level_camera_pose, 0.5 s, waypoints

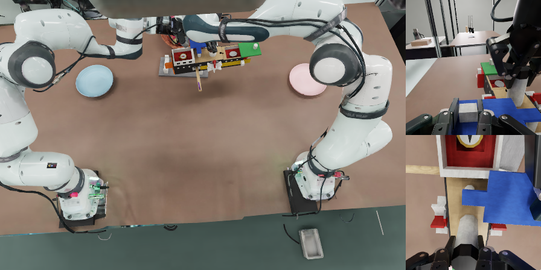R 42 823 699, 35 93 10, -20 -3 98, 31. L -33 823 784, 96 29 7, 6 5 -100, 25. Camera 1121, 0 94 34, 100 1 0
R511706425535593510480497598031 L492706446596529507506505400025

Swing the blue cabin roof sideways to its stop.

R511706426536592513476496597000 L493705446596528506505505400000
